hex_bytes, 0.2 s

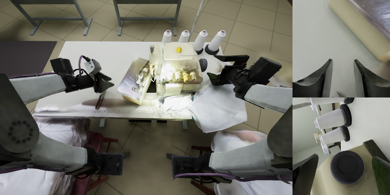R 323 446 367, -9 41 91, -1 91 -42, 87. L -191 486 308, 81 36 47, 50 1 -87, 34. Camera 554, -2 91 41, 100 2 0

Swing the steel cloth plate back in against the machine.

8008008008008008000008528978B374F8528599C1
